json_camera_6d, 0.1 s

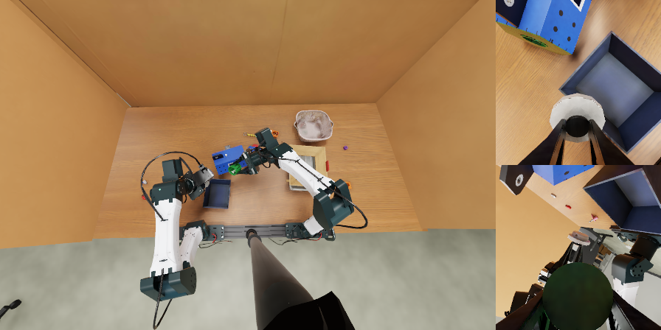R -53 14 730, -88 38 28, 45 86 23, 43. L -201 79 747, 26 -2 97, 61 78 -15, 19. Camera 896, 0 -35 -94
{"right": {"position": [-0.053, 0.014, 0.730], "rotation": [0.156, -0.327, 0.932, 0.451, 0.863, 0.227], "gripper": 0.043}, "left": {"position": [-0.201, 0.079, 0.747], "rotation": [0.750, -0.628, -0.209, 0.610, 0.778, -0.148], "gripper": 0.019}}

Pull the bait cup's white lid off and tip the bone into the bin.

{"right": {"position": [-0.073, 0.042, 0.733], "rotation": [0.210, -0.325, 0.922, 0.485, 0.854, 0.190], "gripper": 0.000}, "left": {"position": [-0.230, 0.100, 0.772], "rotation": [0.747, -0.660, -0.081, 0.639, 0.746, -0.188], "gripper": 0.000}}
